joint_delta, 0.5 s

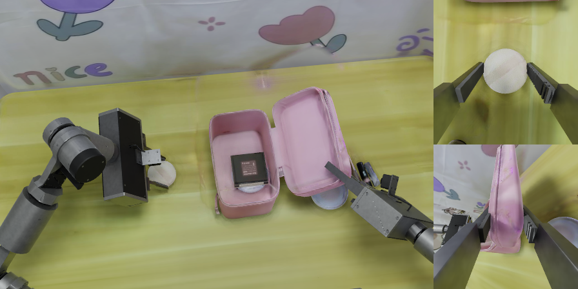R joints 65 -80 -76 -123 65 51 5, 321 -235 139, 77 51 -39, 1 -61 -79, 30. L joints -110 -96 132 -101 -27 100 38, 383 86 29, 0 -43 -90, -100 -1 0, 54. Camera 49 13 1178, 31 -4 -95, -11 -99 0

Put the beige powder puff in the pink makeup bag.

R500500500500500500500470 L390377536509492604378492
